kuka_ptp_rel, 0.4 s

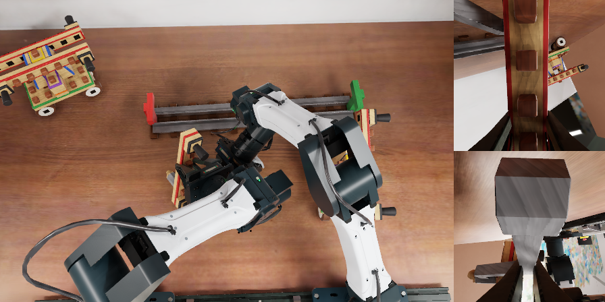R joints 28 135 96 -71 -53 77, 266 51 71, -56 62 -55, -79 -59 15, 11. L joints -56 103 67 -72 -63 94, 275 109 169, 66 61 -44, -49 79 37, 31. Camera 31 29 898, 35 0 -94, -3 -100 -1

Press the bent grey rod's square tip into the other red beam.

R: PTP_REL {A1 -0.18, A2 0.19, A3 0.38, A4 -0.86, A5 -0.50, A6 -0.64}
R: GRIP(0.0)
L: PTP_REL {A1 -0.07, A2 0.09, A3 -0.05, A4 -0.01, A5 -3.10, A6 -0.05}
L: GRIP(0.0)
